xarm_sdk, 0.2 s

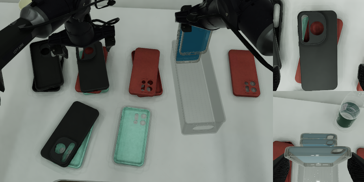R 503 -141 206, 60 10 -79, 16 -99 0, 74. L 464 134 118, 22 3 -97, 26 -96 3, 98. Camera 20 -28 691, 50 4 -86, 8 -100 0
right.set_servo_cartesian([502.8, -141.3, 206.2, 180.0, -37.6, 9.4])
right.set_gripper_position(633)
left.set_servo_cartesian([464.4, 133.9, 117.9, 178.3, -12.8, 15.7])
left.set_gripper_position(837)

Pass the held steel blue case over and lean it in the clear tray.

right.set_servo_cartesian([505.8, -140.1, 169.0, 180.5, -37.5, 8.5])
right.set_gripper_position(545)
left.set_servo_cartesian([468.3, 133.9, 90.2, 179.8, -11.1, 15.9])
left.set_gripper_position(848)
